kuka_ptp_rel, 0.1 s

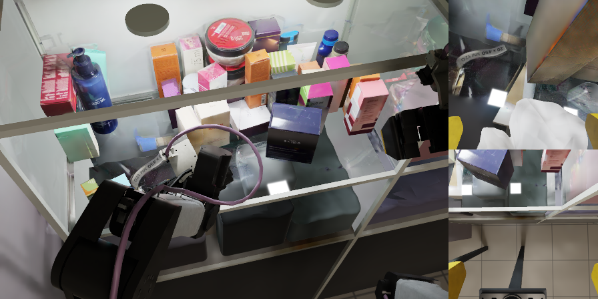R joints -21 63 91 -91 -10 -18, 194 -274 313, 48 -1 -88, -2 -100 0, 94. L joints -35 102 41 16 -27 -43, 373 62 35, 77 1 -64, 22 -95 24, 93. Camera -101 97 820, 55 -12 -83, -22 -98 0

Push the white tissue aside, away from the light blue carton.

L: PTP_REL {A1 -0.04, A2 -0.06, A3 -0.03, A4 -0.01, A5 -0.04, A6 -0.04}
L: GRIP(94.4)
